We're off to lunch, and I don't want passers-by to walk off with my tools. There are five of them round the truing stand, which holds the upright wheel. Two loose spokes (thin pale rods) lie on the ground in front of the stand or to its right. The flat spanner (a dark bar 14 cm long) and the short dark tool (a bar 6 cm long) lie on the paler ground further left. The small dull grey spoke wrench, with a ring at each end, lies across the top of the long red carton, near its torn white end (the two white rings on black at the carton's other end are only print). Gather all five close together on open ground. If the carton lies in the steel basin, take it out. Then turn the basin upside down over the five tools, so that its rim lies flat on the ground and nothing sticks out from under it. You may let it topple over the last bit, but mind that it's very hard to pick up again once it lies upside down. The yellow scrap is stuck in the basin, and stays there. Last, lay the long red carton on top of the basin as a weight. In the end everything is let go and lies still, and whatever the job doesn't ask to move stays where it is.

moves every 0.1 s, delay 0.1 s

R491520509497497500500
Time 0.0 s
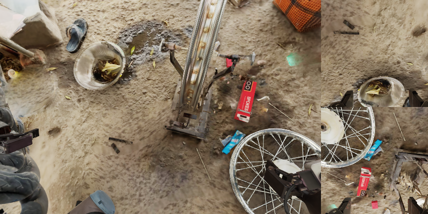C572 R572611246508587549401500515088 L391612270504588547401498513087

R469572526488488499500
R439643536476477498500
R443634531478478498500
R455607521482483498500
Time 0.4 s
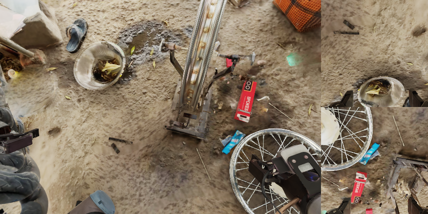C572 R565625251505591542400502507088 L391612270504588547401498513087

R444643503477477498500
R457611497482482498500
R445656476474475497500
R458623475479480498500
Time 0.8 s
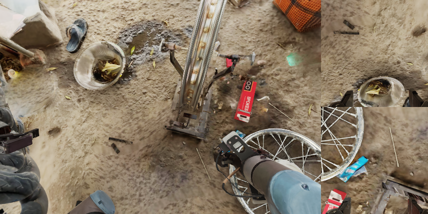C572 R553657254500597526401503489088 L391612270504588547401498513087

R458638456476477498500
R471601462482483498500
R478587460484485498500
R486557471489490499500
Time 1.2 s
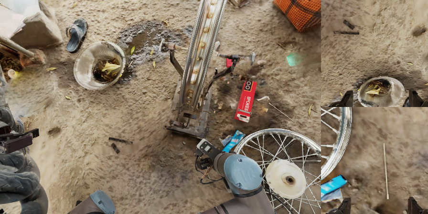C572 R543688247499600508404502472088 L391612270504588547401498513087

R492536481493493499500
R496519489496496500500
R498510495
R499504497
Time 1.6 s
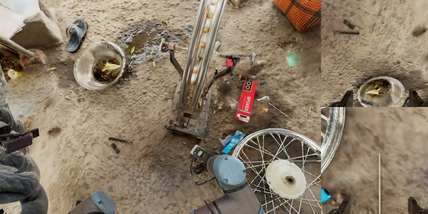C572 R541698241500600500406500465088 L391612270504588547401498513087

R499502499
hold
hold
hold
R499506499500500500467
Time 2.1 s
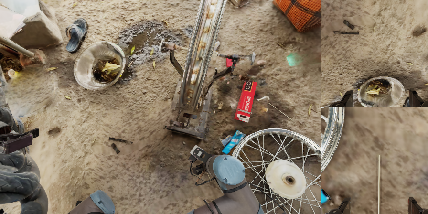C572 R540699241500600500406500465088 L391612270504588547401498513087

R499512499500500500467
R499516498500500500467
R500519498
R500517498500500500481
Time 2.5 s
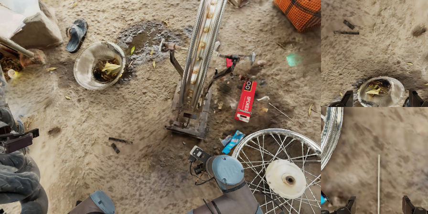C572 R540701240500600500407500464066 L391612270504588547401498513087

R500517498500500500463
R500515498500500500467
R500514499500500500467
R500513499500500500467
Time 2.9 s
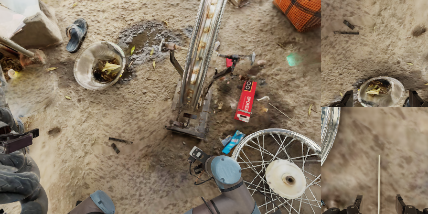C572 R540705240500600500407500464048 L391612270504588547401498513087

R500512499500500500481
R500511499
R500510499
R500510499
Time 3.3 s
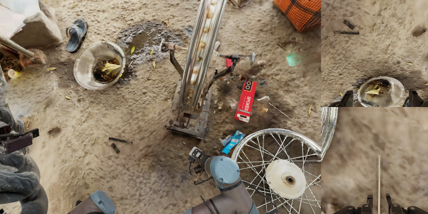C572 R540708240500600500407500464022 L391612270504588547401498513087

R500509499
R500507499
R499506499500501500492
R499505499500501500492
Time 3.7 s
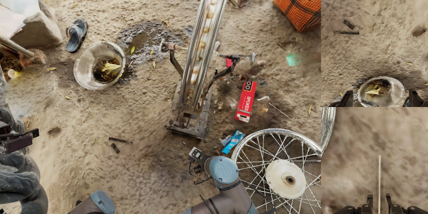C572 R540710239500600500407500464022 L391612270504588547401498513087

R499505499500501500492
R500505500
R500505500
R500504500
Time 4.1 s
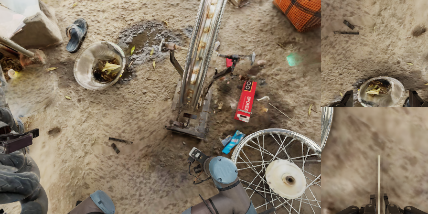C572 R540712239500600500406500465014 L391612270504588547401498513087

R500504500
R500503500
R500504500
R500504500
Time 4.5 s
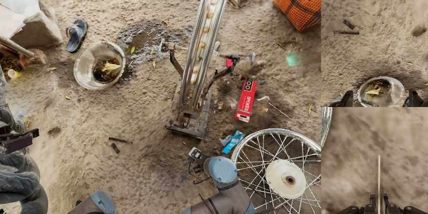C572 R540713239500600500406500465014 L391612270504588547401498513087

R500504500
R500504500
R500504500
R500504500
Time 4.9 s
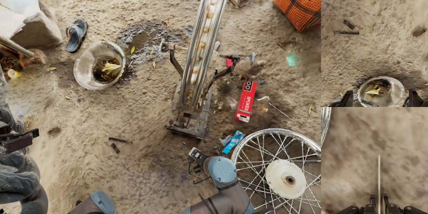C572 R540714239500600500406500465014 L391612270504588547401498513087

R500503500
R500502500
hold
hold
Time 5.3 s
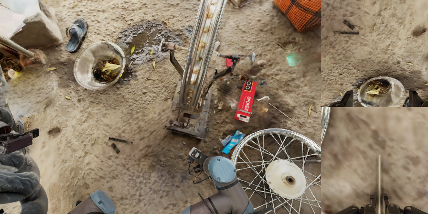C572 R540714239500600500406500465014 L391612270504588547401498513087

hold
hold
R500500500500500500486
R500500500500500500486
R500500500500500500486
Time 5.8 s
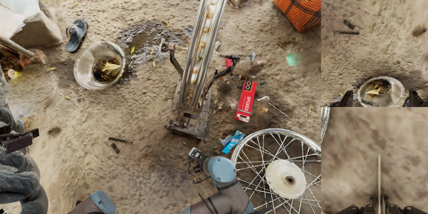C572 R540714239500600500406500465014 L391612270504588547401498513087

hold
R500494500500500500495
R500488500500500500495
R500482500500500500495
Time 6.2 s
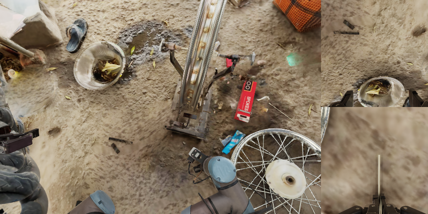C572 R540714239500600500406500465005 L391612270504588547401498513087

R500478501
R500476500
R500475500
R500480500
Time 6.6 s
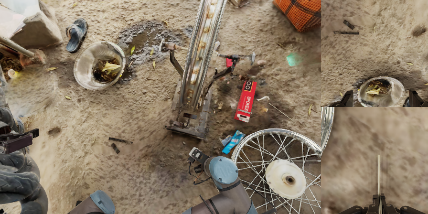C572 R540710239500600500406500465005 L391612270504588547401498513087

R500486500
R500491501
R500495501
R500497501
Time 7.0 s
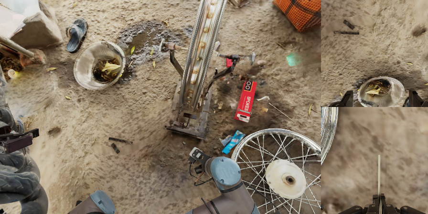C572 R540706239500600500406500465005 L391612270504588547401498513087

R500498501
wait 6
R480496513500493500495
R432489540500477500495
R381485560500462500495
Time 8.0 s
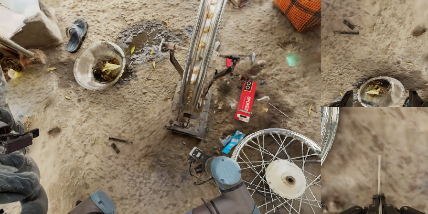C572 R539705240500600500407500464005 L391612270504588547401498513087

R390487554500465500495
R388489547500466500495
R421494529500477500495
R448497517500485499495
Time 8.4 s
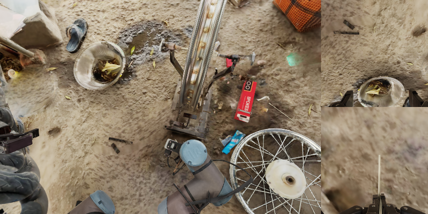C572 R514701253500600500420500439005 L391612270504588547401498513087

R471499509500492499495
R485500504500496499495
R493501502
R497501500
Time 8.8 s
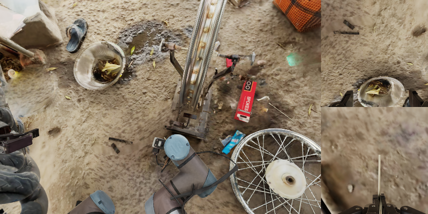C572 R505701256500600500426500432005 L391612270504588547401498513087

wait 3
R492500504500498500495
R472499515500493500495
R442498530500485500495
R408499543500476500495
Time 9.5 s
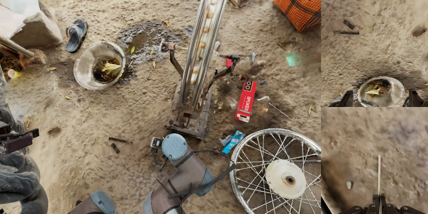C572 R502701258500600500428500430005 L391612270504588547401498513087

R376503552500468500495
R395504542500473500495
R379510540500470500495
R370516534500469500495
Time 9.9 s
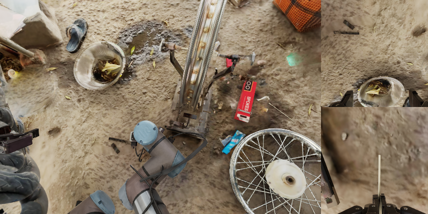C572 R478701269500600500445500417005 L391612270504588547401498513087

R395515524500475500495
R390519519500474500495
R399520513500476500495
R415519508500480500495
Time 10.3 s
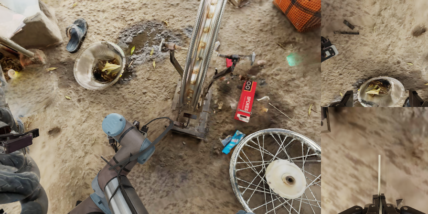C572 R451704275500600500465500406005 L391612270504588547401498513087

R439514505500486500495
R463510502500491500495
R480506501500495500495
R491503500
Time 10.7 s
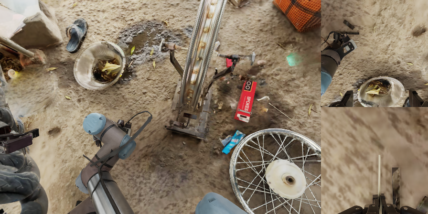C572 R434708277500600500478500402005 L391612270504588547401498513087

R496502500
R498501500
hold
hold
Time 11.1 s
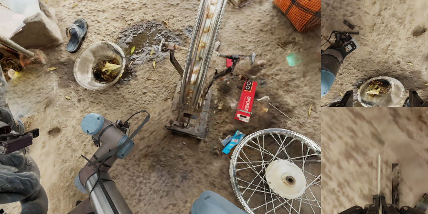C572 R433708277500600500480500402005 L391612270504588547401498513087

hold
R500506500
R500511500
R500515500
R500515500
R500515500
R500513500
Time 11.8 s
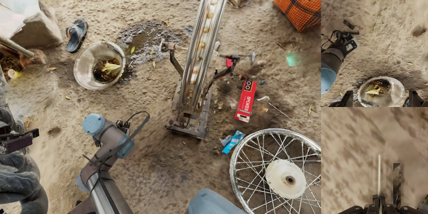C572 R432711277500600500480500402005 L391612270504588547401498513087

R500510500500500500514
R500506500500500500510
R500504500500500500510
R501502500500500500510
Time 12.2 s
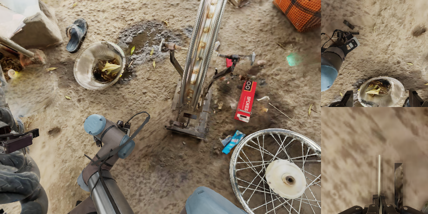C572 R432713277500600500480500402010 L391612270504588547401498513087

R501496499500500500515
R501489499500500500514
R501483499500500500515
R500478500500500500515
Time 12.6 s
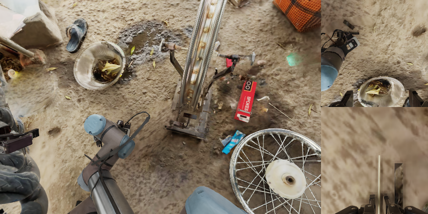C572 R433713277500600500480500402021 L391612270504588547401498513087

R499477500500500500513
R499478500500500500510
R500483500500500500510
R500488500500500500510
